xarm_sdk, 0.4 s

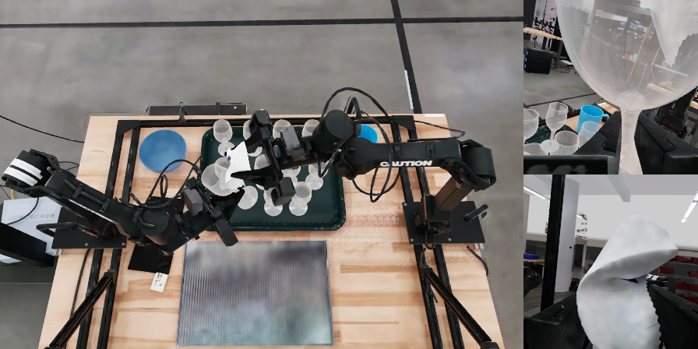R -11 61 465, -30 92 26, 95 28 11, 38. L -4 62 312, 57 -82 4, -79 -54 29, 8. Camera -302 4 1047, 42 1 -91, -1 -100 -1
right.set_servo_cartesian([-10.5, 61.0, 465.4, 22.1, -73.5, -94.7])
right.set_gripper_position(409)
left.set_servo_cartesian([-3.6, 62.1, 312.0, 81.3, -72.9, 43.1])
left.set_gripper_position(83)

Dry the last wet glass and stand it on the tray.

right.set_servo_cartesian([-10.5, 66.8, 483.2, 22.0, -73.3, -94.6])
right.set_gripper_position(374)
left.set_servo_cartesian([-3.7, 61.9, 311.6, 74.7, -70.7, 49.4])
left.set_gripper_position(0)
